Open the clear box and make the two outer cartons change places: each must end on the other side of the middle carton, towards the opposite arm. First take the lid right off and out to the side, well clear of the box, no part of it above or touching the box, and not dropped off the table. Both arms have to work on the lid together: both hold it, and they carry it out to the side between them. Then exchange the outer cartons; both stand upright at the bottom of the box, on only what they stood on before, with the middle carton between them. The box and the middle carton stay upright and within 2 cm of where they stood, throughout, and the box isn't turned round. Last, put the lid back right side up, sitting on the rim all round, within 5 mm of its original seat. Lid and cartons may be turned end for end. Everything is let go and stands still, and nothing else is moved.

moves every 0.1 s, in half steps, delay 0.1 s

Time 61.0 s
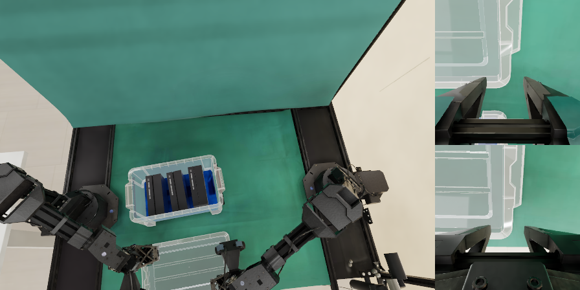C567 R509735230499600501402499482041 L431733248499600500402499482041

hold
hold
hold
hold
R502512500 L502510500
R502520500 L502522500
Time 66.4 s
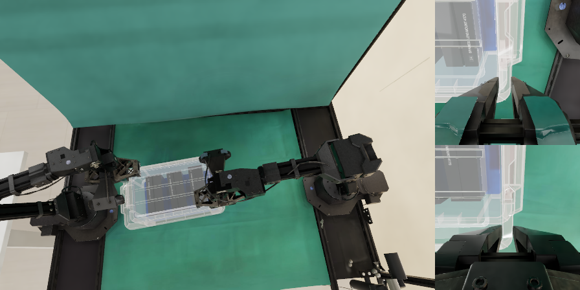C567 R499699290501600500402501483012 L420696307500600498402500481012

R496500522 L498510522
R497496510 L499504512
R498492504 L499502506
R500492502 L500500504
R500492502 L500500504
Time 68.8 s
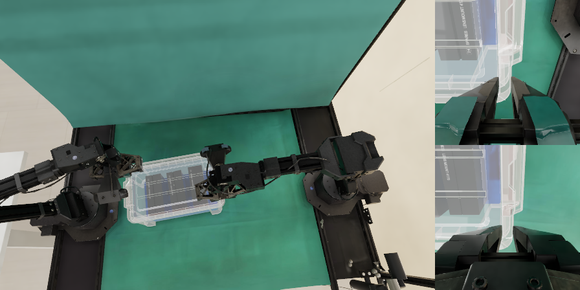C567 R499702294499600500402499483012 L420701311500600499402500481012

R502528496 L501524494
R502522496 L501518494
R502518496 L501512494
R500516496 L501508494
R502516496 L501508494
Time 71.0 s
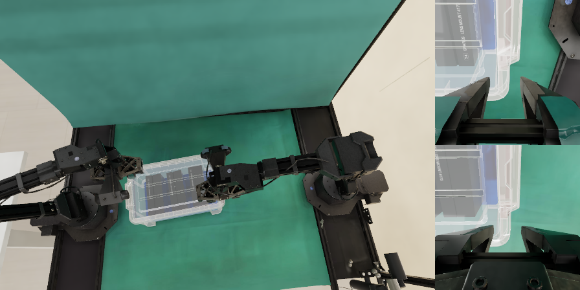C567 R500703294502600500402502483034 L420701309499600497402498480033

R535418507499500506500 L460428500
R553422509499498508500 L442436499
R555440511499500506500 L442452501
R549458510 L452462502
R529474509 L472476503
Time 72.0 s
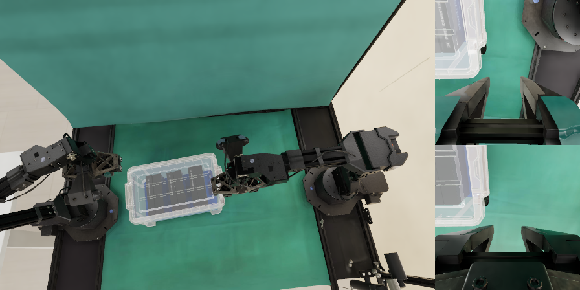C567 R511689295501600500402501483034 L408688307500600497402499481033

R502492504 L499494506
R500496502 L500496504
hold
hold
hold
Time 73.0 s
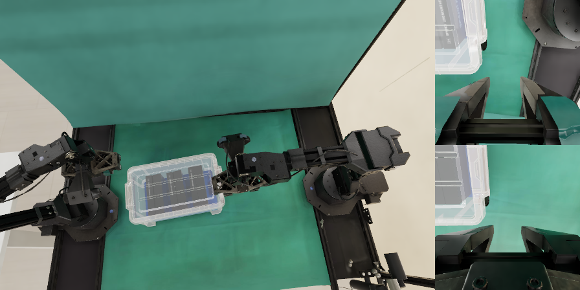C567 R511688296500600500401500483034 L408687308500600498402500481033

hold
hold
hold
hold
hold
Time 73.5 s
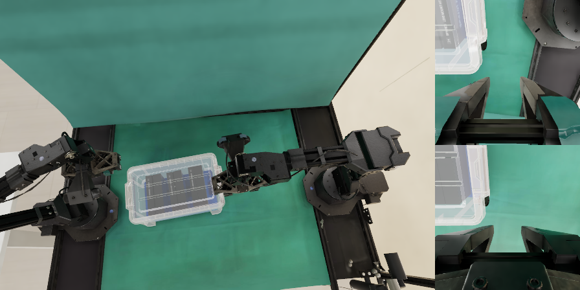C567 R511688296500600500401500483034 L408687308500600498402500481033

done
